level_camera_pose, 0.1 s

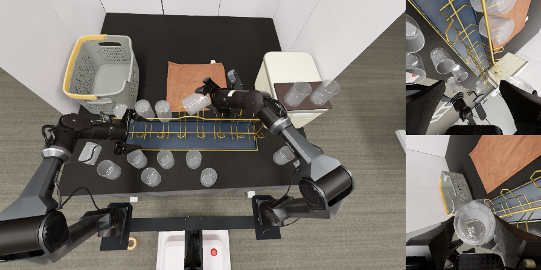R 29 548 388, -63 62 46, 53 78 -32, 67. L -195 613 269, 63 73 26, 34 -57 75, 97. Camera 850, 4 92 40, 100 -4 0
R507637347437562546553578468067 L451653317563573526534443575097

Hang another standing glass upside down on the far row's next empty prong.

R504639349438566542563574477056 L444658314552582525540451578098
